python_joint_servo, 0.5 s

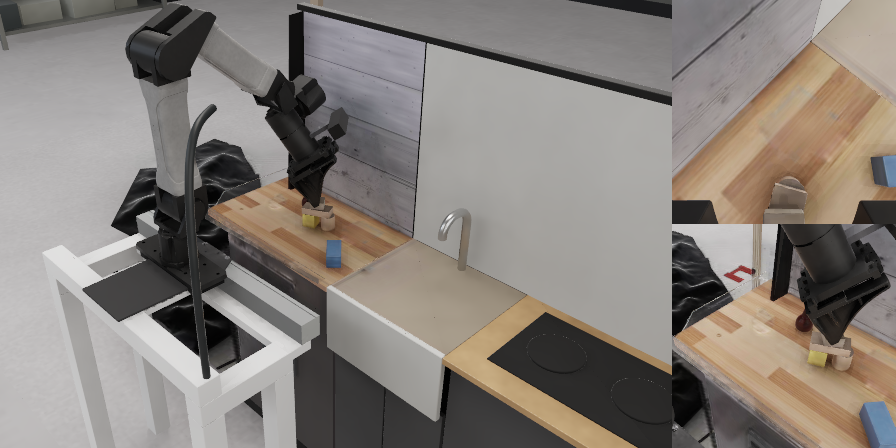R joints 3 88 48 -28 26 46, 301 -31 63, 36 -42 -83, -74 -67 2, 26. Camera -515 -940 714, 60 62 -50, 72 -69 0
arm.servo_j([0.052, 1.538, 0.841, -0.490, 0.458, 0.796])
arm.gripper.move(0.026)

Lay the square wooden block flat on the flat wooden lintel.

arm.servo_j([0.059, 1.541, 0.843, -0.485, 0.483, 0.819])
arm.gripper.move(0.000)
